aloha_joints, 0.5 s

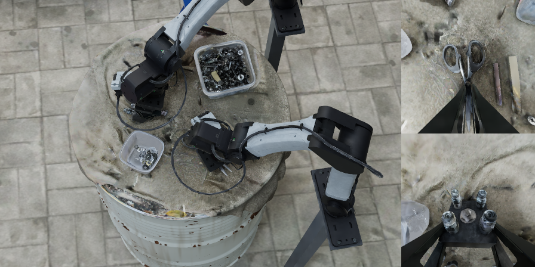R joints 36 137 120 -60 8 50, 436 -28 52, 27 1 -96, -25 -97 -8, 67. L joints -27 95 50 -24 13 36, 289 120 27, 20 -36 -91, -90 -43 -3, 13. Camera 409 686 1533, -6 -38 -92, -99 16 0
[-0.472, 1.663, 0.873, -0.417, 0.234, 0.623, 0.13, 0.624, 2.384, 2.088, -1.043, 0.148, 0.868, 0.68]

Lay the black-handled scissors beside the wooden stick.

[-0.466, 1.672, 0.873, -0.417, 0.245, 0.643, 0.24, 0.623, 2.382, 2.096, -1.056, 0.134, 0.870, 0.86]
